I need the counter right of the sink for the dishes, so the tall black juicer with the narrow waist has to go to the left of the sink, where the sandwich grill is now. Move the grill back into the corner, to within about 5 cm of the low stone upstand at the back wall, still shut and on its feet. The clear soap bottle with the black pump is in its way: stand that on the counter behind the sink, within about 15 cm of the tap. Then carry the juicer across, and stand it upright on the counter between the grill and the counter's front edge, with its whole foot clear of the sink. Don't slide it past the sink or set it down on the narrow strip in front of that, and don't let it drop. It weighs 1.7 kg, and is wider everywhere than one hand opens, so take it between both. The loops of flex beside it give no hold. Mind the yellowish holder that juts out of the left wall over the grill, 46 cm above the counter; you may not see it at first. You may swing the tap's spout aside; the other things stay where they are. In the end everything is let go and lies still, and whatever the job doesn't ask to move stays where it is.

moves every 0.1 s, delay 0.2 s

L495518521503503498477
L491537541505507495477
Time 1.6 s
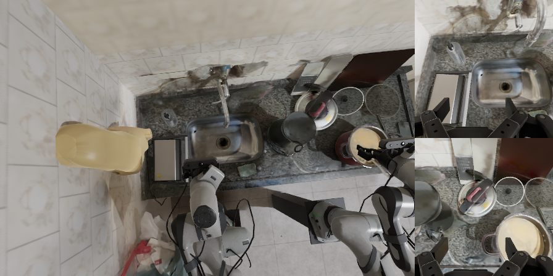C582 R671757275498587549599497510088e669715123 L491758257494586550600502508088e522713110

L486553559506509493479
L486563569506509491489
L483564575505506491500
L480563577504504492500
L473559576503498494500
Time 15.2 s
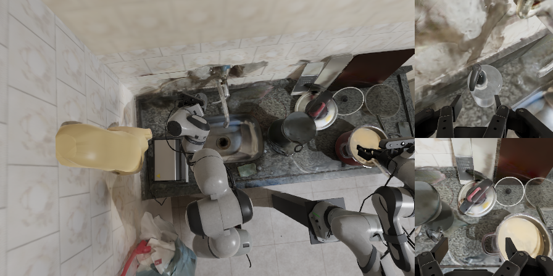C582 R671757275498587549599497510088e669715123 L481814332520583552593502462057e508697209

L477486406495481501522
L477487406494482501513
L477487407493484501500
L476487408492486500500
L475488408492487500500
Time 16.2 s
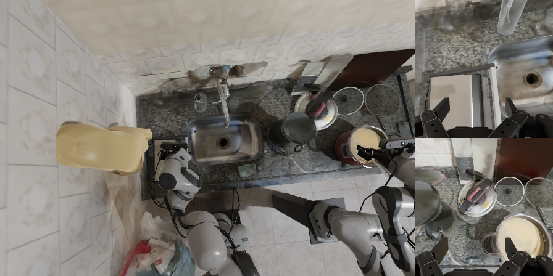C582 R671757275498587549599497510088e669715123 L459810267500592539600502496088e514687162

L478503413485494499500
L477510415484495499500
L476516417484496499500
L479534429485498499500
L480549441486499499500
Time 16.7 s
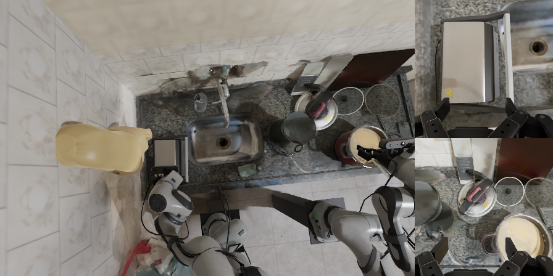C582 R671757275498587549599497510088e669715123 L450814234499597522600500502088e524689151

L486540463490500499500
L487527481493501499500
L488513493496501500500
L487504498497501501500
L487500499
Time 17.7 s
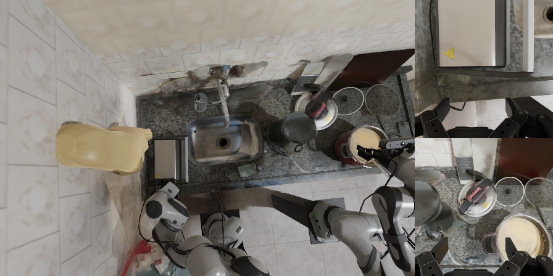C582 R671757275498587549599497510088e669715123 L446826220500599511600500501088e521688157

hold
hold
L502499500
L502499501
L502499501
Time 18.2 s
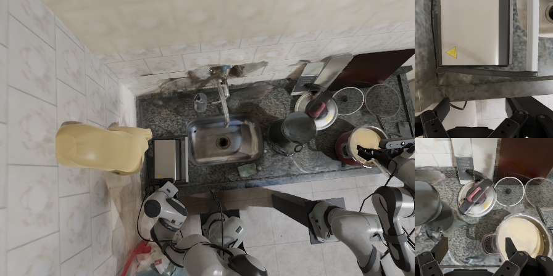C582 R671757275498587549599497510088e669715123 L445826219500600510600500502088e519687159

L502499501
L502499501
L502499501
L502499501
L500513503
L497528505501499500500
L496543507
L497541506
L498547504
L496549502
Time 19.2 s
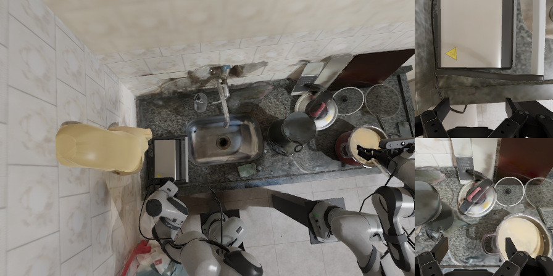C582 R671757275498587549599497510088e669715123 L445833221499599511600501504088e514687164

L495553502
L494543500
L491531507
L488518515
L487505523500501502500
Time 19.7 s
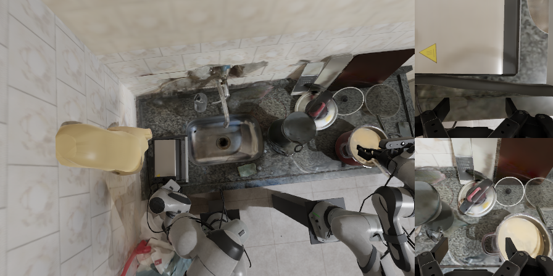C582 R671757275498587549599497510088e669715123 L447847222501599512600498504088e501688178

L488498527
L491494529502499501500
L491489536502498501500
L490487542503498501500
L490487545503498500500
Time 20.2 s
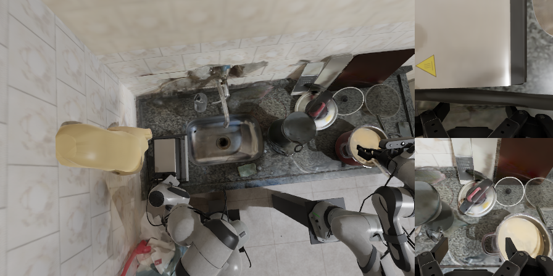C582 R671757275498587549599497510088e669715123 L445848228500599511600499502088e498689185

L490490546503498500500
L491493546
L492495546
L492497547502500501500
L492498548
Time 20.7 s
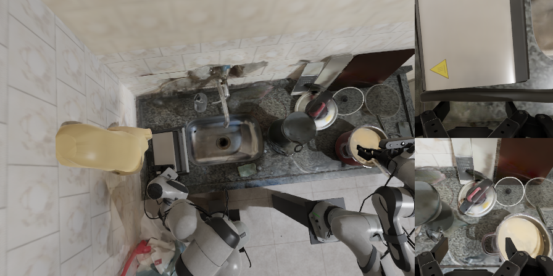C582 R671757275498587549599497510088e669715123 L443845239500599513600499504088e498690187

L492498548503500501500
L493499549503500500500
L494499549503500500500
L494500550503499500500
L494499551504499500500
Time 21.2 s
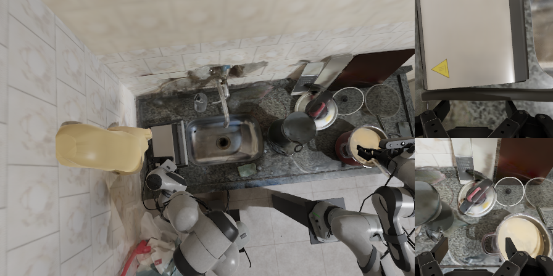C582 R671757275498587549599497510088e669715123 L441845249500599514600500504088e497692192

L494499552504499500500
L494499551504499500500
L494499551504499500500
L494499552504499500500
L494498554504499500500
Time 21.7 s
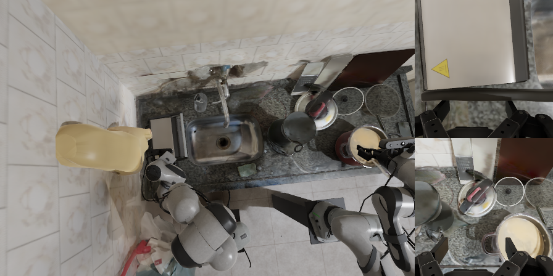C582 R671757275498587549599497510088e669715123 L440845259499599515600500504088e496694198

L494498554504499500500
L495499552504499500500
L494499552504500500500
L500500500500500500500
L500500500
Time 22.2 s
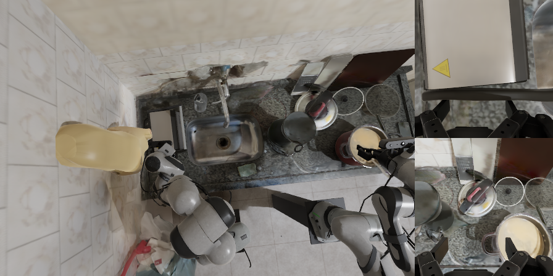C582 R671757275498587549599497510088e669715123 L439845269499599517600500505088e495696202

L501500496
L501500496
L501500496
L501500496
L500510504
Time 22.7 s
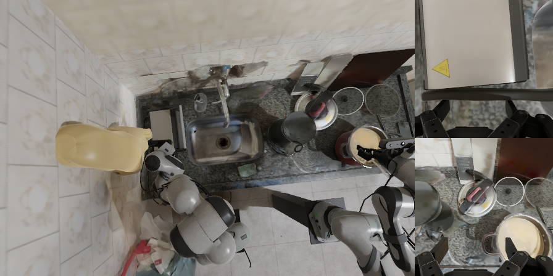C582 R671757275498587549599497510088e669715123 L439845270499599517600500505088e495696203

L499519511
L497516518501500500500
L495510526
L493503533503499501500
L492496539504499501500
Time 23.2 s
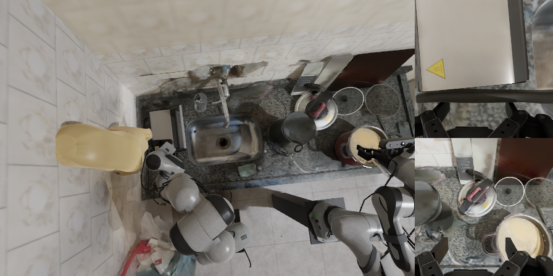C582 R671757275498587549599497510088e669715123 L440848270500599515600499504088e494697205

L491492545505499501500
L491490548505499501500
L492491549505499500500
L492494549504499500500
L493497541504499500500
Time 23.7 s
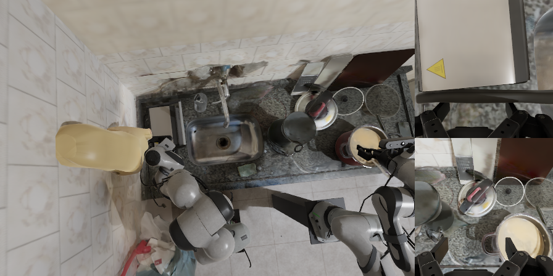C582 R671757275498587549599497510088e669715123 L438846277499598517600500505088e494699208

L494499533503499500500
L497505512
L499508498
L500510489
L500511487
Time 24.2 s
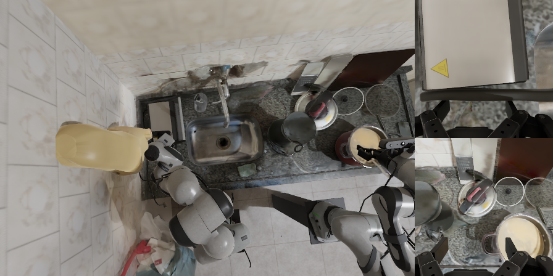C582 R671757275498587549599497510088e669715123 L438846282499598519600500505088e494700209

L502500474
L505487464
L505484470
L504485478
L502489487
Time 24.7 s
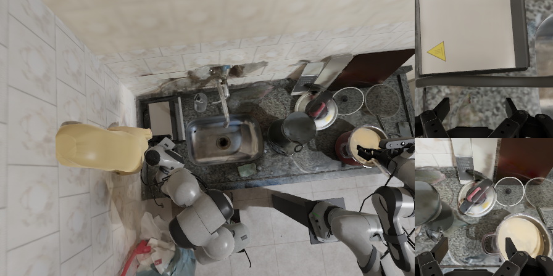C582 R671757275498587549599497510088e669715123 L439846275499598519600500506088e494699207

L500495492
L499498493
L498500494
L498500495
L498499497
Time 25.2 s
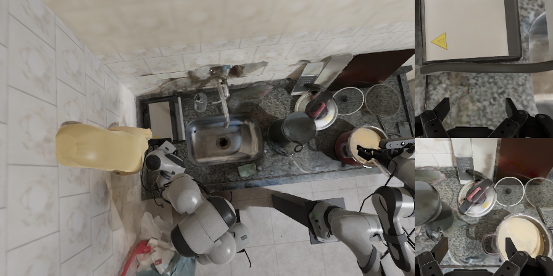C582 R671757275498587549599497510088e669715123 L440844272499598520600500506088e495696203

hold
L501498502
L502499502
L502500502
hold
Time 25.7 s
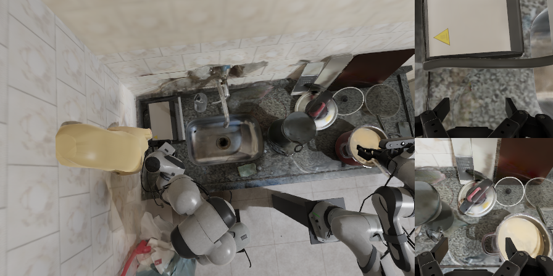C582 R671757275498587549599497510088e669715123 L439843271499598520600500505088e495696202

hold
hold
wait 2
R493506506501492499500 L524487497500508501500
R486512513502483497500 L549473494500517502500
R480518519504476497500 L572460491500523502500
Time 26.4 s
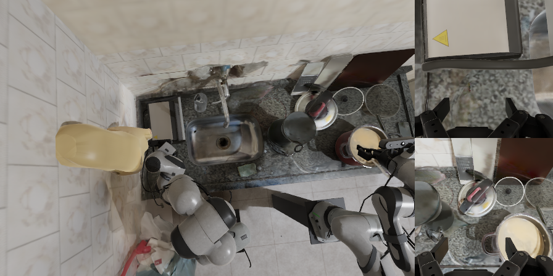C582 R671757275498587549599496511088e671715124 L440843271499598521600500504088e497694199

R476522522504472497500 L586451489500526502500
R475523523504471497500 L591448486501526501500
R475522523504471496500 L593448483501525501500
R476521523505471495500 L591449482501524501500
R476521523505471495500 L590450483500524501500
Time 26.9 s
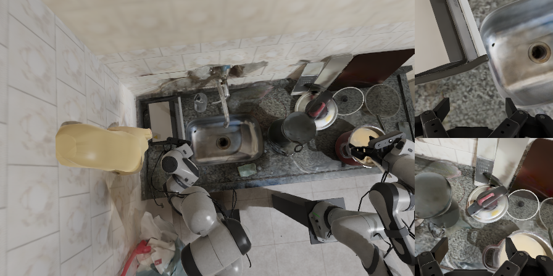C582 R663764282486585551591491541088e680711129 L467829271502598522596504472088e507689182

R476521523506471496500 L590452485501524501500
R476521523506470496500 L589453487501523501500
R477521524506470496500 L588455490502523501500
R477521524506471496500 L587456492502523501500
R477520525506471496500 L587458496503522500500
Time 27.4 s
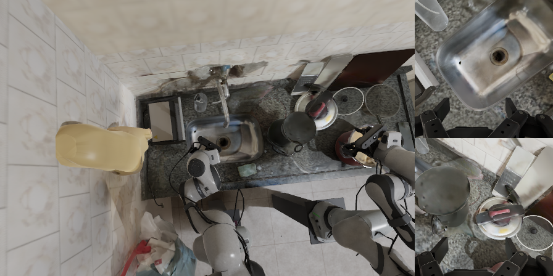C582 R655772289472583548570484569088e692705141 L501812270508597524582507443088e516687157

R477518526507471496500 L589459499504522499500
R478517527507471497500 L590462504505521497500
R478517527507471497500 L592463509505522497500
R478517528507471497500 L592465516506522496500
R477516528507471498500 L592468521506523495500
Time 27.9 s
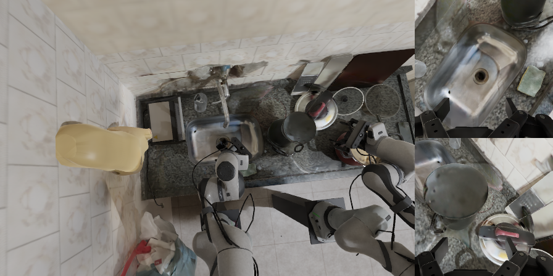C582 R646780296458581541540476588088e703701158 L532798271514595529562514423088e516690144

R476516529507472498500 L591473530508523494500
R476516529508472499500 L591479539509522493500
R483510523506480499500 L588488550511521492500
R490504516504488500500 L587496558512520491500e506486586
R496499510503495500500 L576504562512517491500
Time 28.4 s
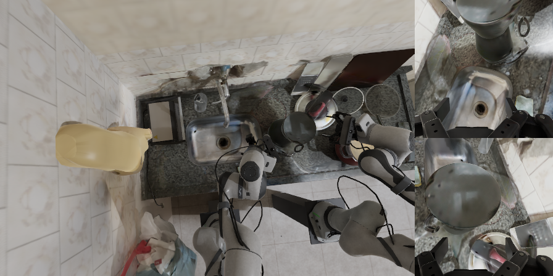C582 R638788303448579531508468595088e710700175 L564786279530588536539524411088e514689151

R498497507502497501500 L565511563512514491500
R498496505 L542513549507509495500
R498497505 L525512534504505498500
R498497504 L514507522
R498498502 L509501514
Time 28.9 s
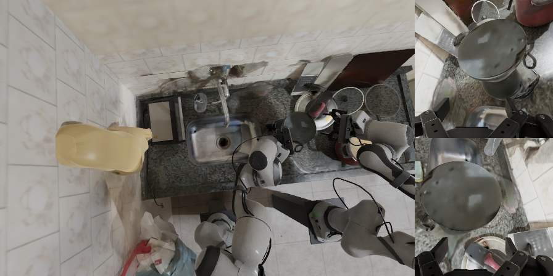C582 R637788305447579530503466594088e710700180 L584787295544579542526534410088e516686171

R498499501 L508499510
L507500508
L507502506
L505503504
L503503503
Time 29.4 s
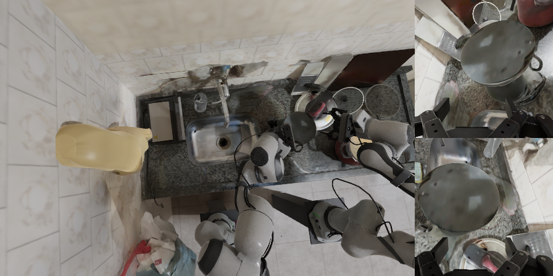C582 R637787306446579530503466594088e711700181 L586787298545578543526535410088e517687175

L501502501
hold
hold
L499499499
L499498499
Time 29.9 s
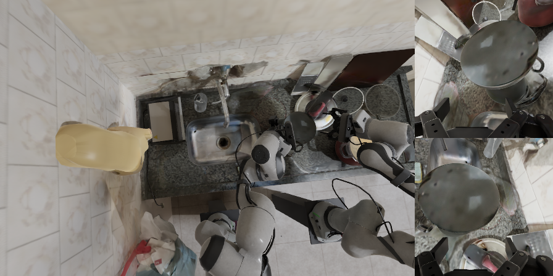C582 R637788306446579530503466594088e711700182 L587788299545579542526534409088e519687178

L499498499
L499499499
L499499498
L499499498
L499499498
R500514499 L503512498
R500527498 L506526498
R498539498 L509537499
R495544497 L510546500499500502500
R492544498 L511547503
R490541498 L511544507
R488534499 L513535510
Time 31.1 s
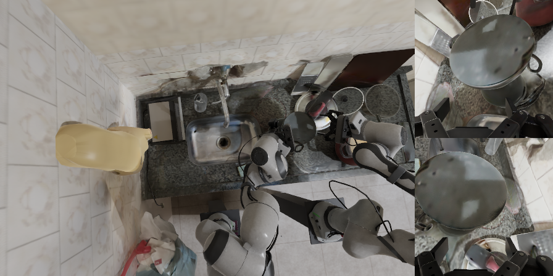C582 R636799305445578530503467594088e711700187 L589798297546579541526533409088e523688182

R487527499 L515529511
R487518499 L516519510
R488511499 L517512509
R488507498 L517507508
R488504498 L517505507
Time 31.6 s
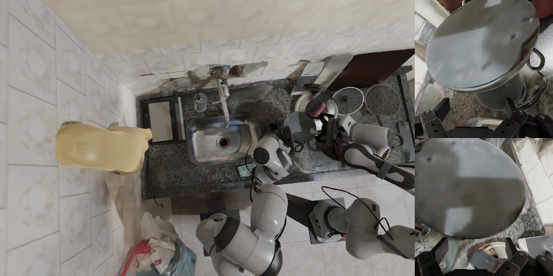C582 R631808305445578529503467594088e710700195 L594807298546579541525532409088e529690189

R487502497500501500500 L518501505501499500500
R485499496500500501500 L519499504500499499500
R488499496 L515499503
R492499497 L510501503
R495500498 L510501502
